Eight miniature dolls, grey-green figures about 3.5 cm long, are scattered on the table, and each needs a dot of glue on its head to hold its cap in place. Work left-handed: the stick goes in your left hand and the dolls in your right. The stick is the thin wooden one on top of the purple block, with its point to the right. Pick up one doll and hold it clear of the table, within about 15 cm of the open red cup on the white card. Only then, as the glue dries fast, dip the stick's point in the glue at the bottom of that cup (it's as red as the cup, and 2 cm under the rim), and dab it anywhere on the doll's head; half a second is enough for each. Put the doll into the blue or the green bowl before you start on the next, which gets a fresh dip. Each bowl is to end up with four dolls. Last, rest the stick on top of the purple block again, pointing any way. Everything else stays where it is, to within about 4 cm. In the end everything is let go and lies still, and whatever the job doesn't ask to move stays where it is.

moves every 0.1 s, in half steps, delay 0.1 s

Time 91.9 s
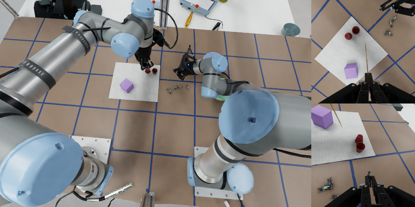C570 R542699374454581537527474592009 L486661353494600494565500424002

R748494445489460428492
R744486426482456430492
R733478408477454436492
R718470395473452443492
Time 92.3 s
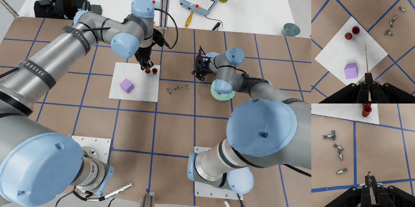C570 R568698369473592529507472596009 L486661353494600494565500424002

R698464387469452451492
R678460386468452458492
R653460390470456465492
R628462400472462472492
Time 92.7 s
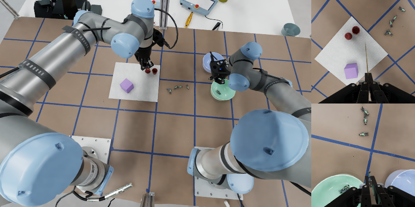C570 R592694356490599514482485597009 L486661353494600494565500424002

R599466414476468479492
R570474437481478485492
R546482458487486491492
R526490475491492495492
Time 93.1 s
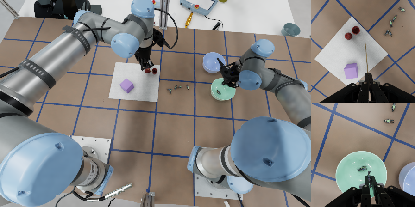C570 R606690345499600502467498594009 L486661353494600494565500424002

R515494486494496497492
R507498493
R504498496
hold
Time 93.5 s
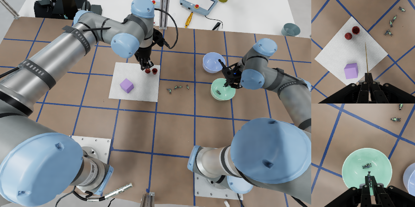C570 R607689343500600500466500594009 L486661353494600494565500424002

hold
hold
hold
hold
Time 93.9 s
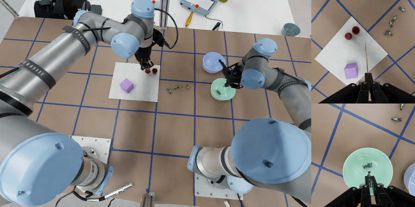C570 R608689343500600499465501594009 L486661353494600494565500424002

R499512501501492501492
R499522501501482501492
R500532500501474501492
R499540499500470500492
R499544499500468500492
R499544499500466500492
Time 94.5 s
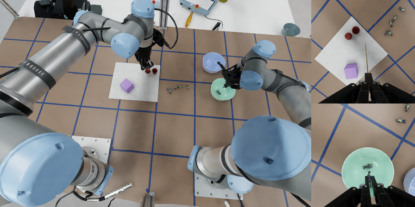C570 R608692343500600500457500590009 L486661353494600494565500424002

R499546499500466500492
R499546499500466500492
R499546499500466500492
R499546499500466500492
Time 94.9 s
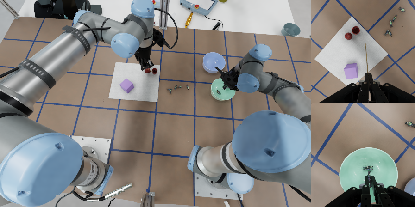C570 R608697343500600500445500583009 L486661353494600494565500424002

R500546497500464500492
R500546497500464500492
R500546497500464500492
R500546497500466500492
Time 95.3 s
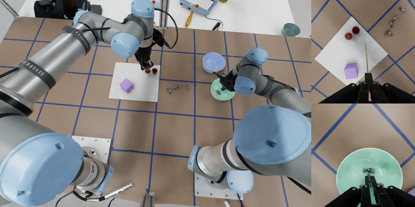C570 R608702343500600500433500574009 L486661353494600494565500424002

R500546497500466500492
R499546499500466500492
R499546499500466500492
R499546499500466500492
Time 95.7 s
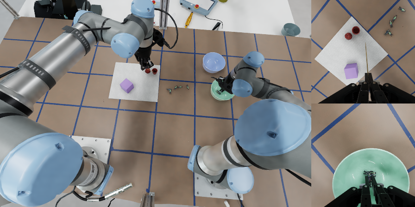C570 R608707343500600500423500564009 L486661353494600494565500424002

R499534499500474500522
R499524499500482500522
R499488499499476501522
R499454499499470501522
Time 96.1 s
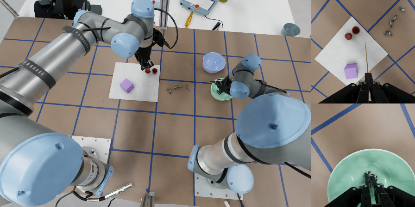C570 R608711343500600500416500554017 L486661353494600494565500424002

R483410501499460501514
R471372506500456500500
R458370511500452500500
R450378511500450500500
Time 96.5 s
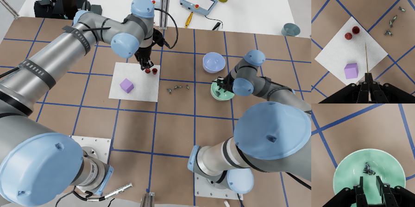C570 R607703343500600500409500542030 L486661353494600494565500424002

R459412509500462500500
R471444506500474500500
R483470504500484500500
R490486502500492500500
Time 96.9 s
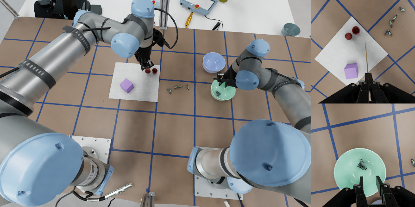C570 R602690344500600500403500525031 L486661353494600494565500424002

R494494500
hold
hold
hold
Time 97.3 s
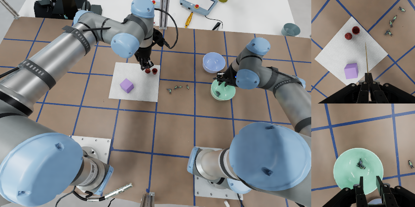C570 R601689344500600500403500523031 L486661353494600494565500424002

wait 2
R480514514500494500500
R420542547500472500500
R337582580500446500500
R258620600500422500500
R286604582500434500500
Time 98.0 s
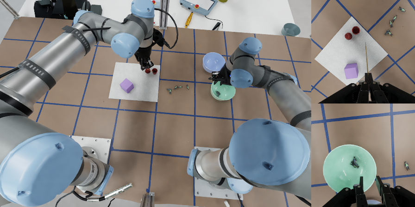C570 R592694349500600500401500513031 L486661353494600494565500424002

R267614568500430500500
R301598545500442500500
R351572528500458500500
R403548515500472500500
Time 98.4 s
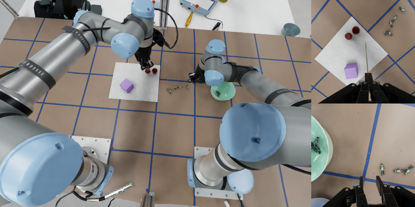C570 R563708359500600500402500482031 L486661353494600495565500424002

R447526509500484500500
R475514504500492500500
R487506502
R496502502
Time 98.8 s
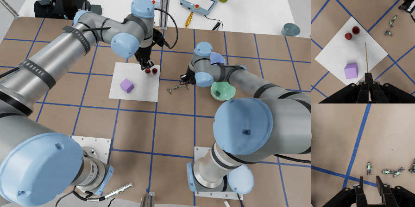C570 R557711359500600500403500476031 L486661353494600495565500424002

R499502501
hold
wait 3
R504502493500502500491 L502506507
R506508484500502500491 L504512517
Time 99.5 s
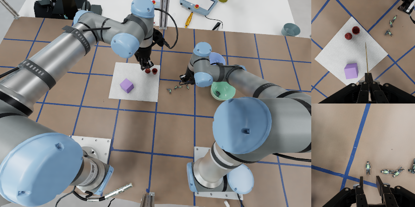C570 R556712360500600500403500475031 L486661353494600495565500424002

R507512477500502500491 L504520525
R508516473 L505524531
R507522477 L505526534
R506528481500502500500 L506528535
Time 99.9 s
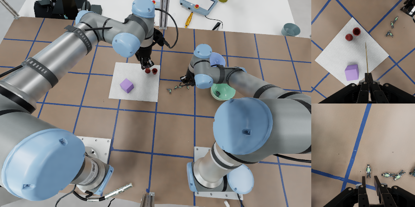C570 R557713358500600500403500476021 L487663356494600495565500424002

R504530487 L505528537
R502532491 L505528537
R501528493 L505528537
R501522496 L505528537
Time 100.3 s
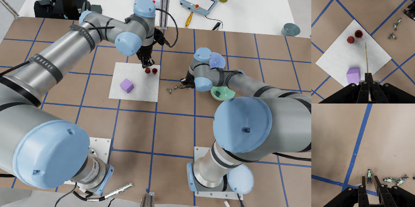C570 R557716356500600500403500476021 L487666360494600494565500424002

R500516497 L506528535
R500510497 L506530535
R500506497 L505528531
R500504497 L503526527
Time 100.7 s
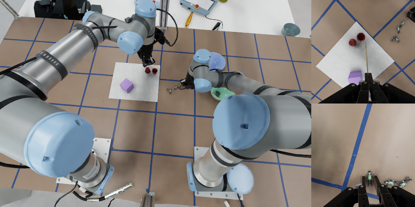C570 R557718356500600500403500477021 L488670364494600494565500424002

L503520521
L502516515
R501502499500502500479 L501512511
R500500500500502500479 L499512510
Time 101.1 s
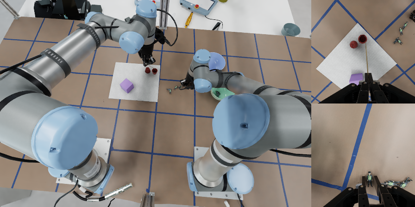C570 R557719355500600500403500477021 L488672366494600494565500424002

R500500500500500500479 L500510508
L500510508
R500488500500502500488 L500510508
R500476500499504499488 L500508508
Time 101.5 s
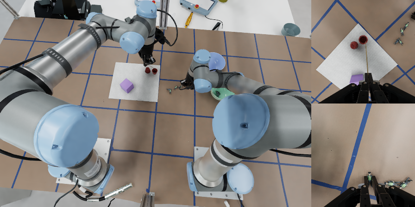C570 R557719355500600500403500477013 L489673367494600494565500424002

R500464500497506500488 L499508507
R500460503 L500506506
R489460503493518499490 L500506506
R480462504487532499490 L500508506
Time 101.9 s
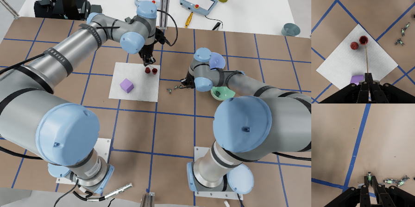C570 R557715355500600498402500480013 L489674368494600494565500424002

R469472505483544498490 L499508507
R463480505477554498490 L499510507
R459488504474558499490 L499510507
R456494504473560500490 L500510508
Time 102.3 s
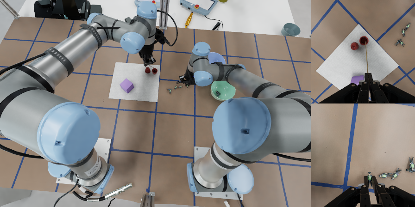C570 R555712356500600492400500496013 L489675368494600494565500424002

R455496505473560503490 L500510508
R455496505475560504490 L500510508
R455498505475560507490 L500510508
R455498505475562507490 L499510507
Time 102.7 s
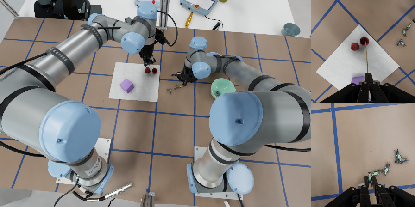C570 R550712356496598482402500521013 L489676369494600494565500424002

R455498505475562510490 L499510507
R455498505475562510490 L499512507
R454498507475562513490 L500510506
R454496507477562514490 L500508506
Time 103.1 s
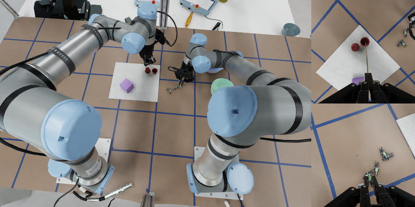C570 R544712357486596474411500545013 L489677370494600495565500424002

R454496507478562515490 L500506503
R455496508480562517490 L500504503
R455496508481560518490
R454498510483560519490
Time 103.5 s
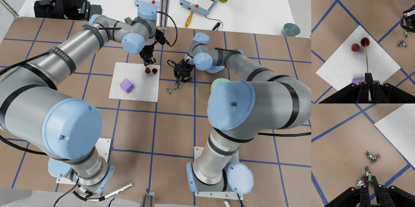C570 R539712358473592470426500567013 L489677370494600494565500424002

R454498510483560522490
R454498510483562522490
R454496510484562524490
R455494508487562523490
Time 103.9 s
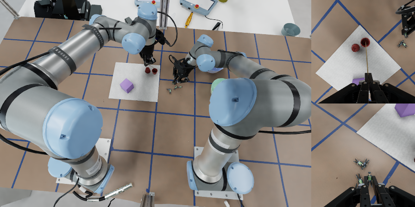C570 R533711359458587473445500584013 L489678370494600494565500424002

R455488508489562525490
R454482510491562525490
R465482509494546519490
R466478507495540517490
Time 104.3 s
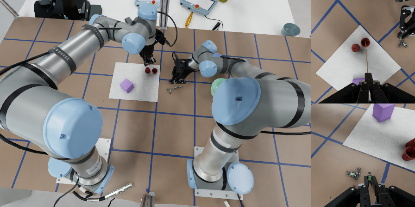C570 R528711360444581481468500595013 L489678370494600494565500424002

R466476507497532516490
R464474508498532514490
R462472509499530513490
R461472508499530513490
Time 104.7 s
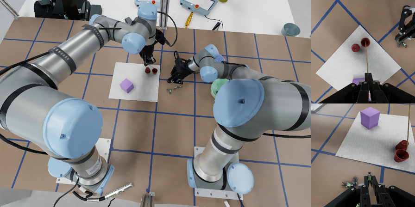C570 R524709360436576489483500599013 L489678370494600494565500424002

R459470509499530513490
R458470508501530514490
R459470509501530514490
R458470508501530514490
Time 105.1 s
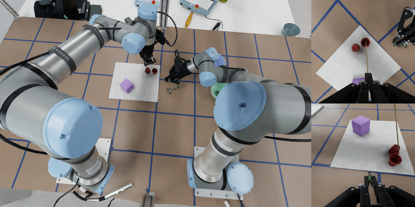C570 R519706362432573497496500600013 L489678370494600494565500424002

R458470508501530514490
R458470508501530514490
R461472508502528513490
R469478505502522510490
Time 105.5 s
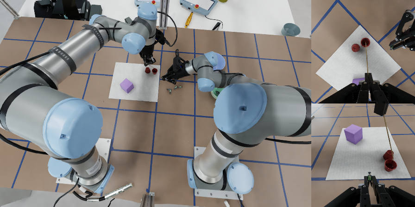C570 R514703363428569506509500600013 L489678370494600494565500424002

R472478504502520510490
R473480503502520510490
R473480506503518508490
R475480504502518507490
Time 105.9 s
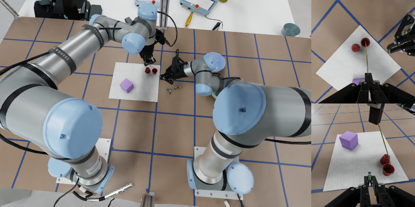C570 R511700363426566514519500598013 L489678370494600494565500424002

R475482504502518507490
R478486504502516507490
R479486503502514507490
R483490501500512506490
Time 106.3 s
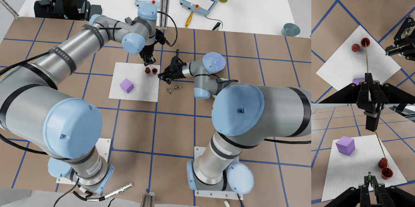C570 R508698364426564520526500597013 L489678370494600495565500424002

R485490502500510506490
R486492501502510504490
R486492501502510504490
R486492501502510504490
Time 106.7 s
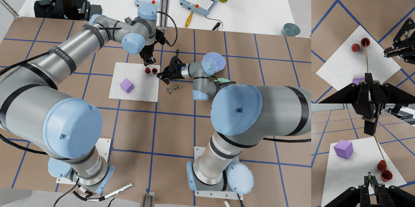C570 R507697364425562524531500595013 L489678370494600495565500424002

R487492502502508504490
R487494502502508504490
R490494502502508504490
R490494502502508504490
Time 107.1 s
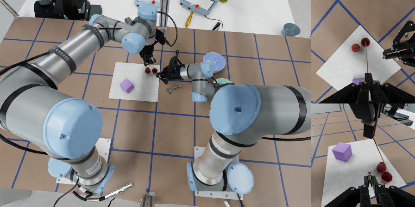C570 R505696365425560528535500594013 L489678370494600495565500424002

R492494500500506503490
R492494500501506501490
R492496500501506501490
R492496500501506501490
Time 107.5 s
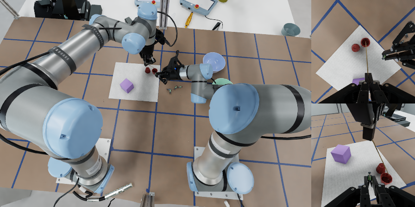C570 R504695365425559530537500593013 L489678370494600495565500424002

R492496500501506501490
R492496500500506503490
R492496500500506503490
R492494500500506503490
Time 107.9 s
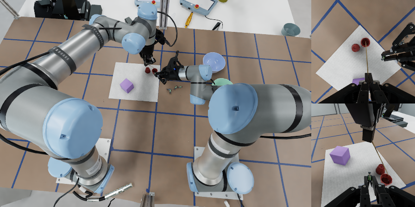C570 R503695365426559532540500592013 L489678370494600494565500424002

R493496502
R494496500
R496498502
hold
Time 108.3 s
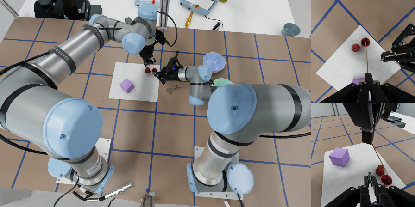C570 R503694365426558534542501591013 L489678370494600494565500424002

hold
hold
L500508500
L500516500
L500524500
